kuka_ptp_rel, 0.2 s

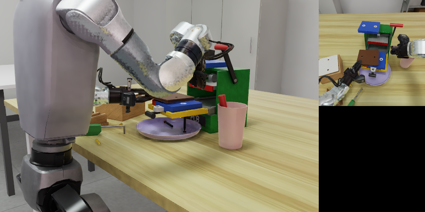R joints -45 -17 -3 2 112 80 -83, 352 -79 154, 58 26 -77, -14 96 23, 21. L joints -22 54 -65 -7 33 24 32, 322 99 101, 90 -44 -4, 3 -1 100, 9. Camera -265 -676 291, 61 76 -22, 78 -62 0

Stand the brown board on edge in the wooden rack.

R: GRIP(19.7)
L: PTP_REL {A1 -2.22, A2 13.00, A3 3.76, A4 -11.83, A5 -5.46, A6 -4.27, A7 -7.69}
L: GRIP(0.0)
